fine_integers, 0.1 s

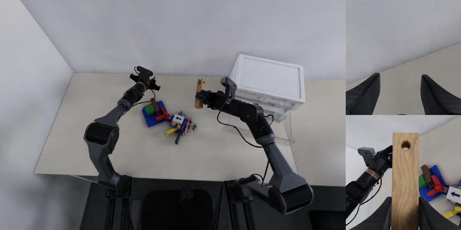R 312 -82 376, 58 64 -50, 6 -65 -76, 26. L 533 169 221, 86 -19 -48, -32 -92 -21, 43. Camera -93 13 992, 46 2 -89, 3 -100 -1
31195,-8193,37618,-21730,2595,-7322,2565,53334,16927,22111,-26182,6126,-15986,4290

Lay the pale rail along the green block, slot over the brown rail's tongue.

29581,-6056,39399,-20877,2720,-6204,1412,51323,15101,23188,-25142,8675,-17073,4380
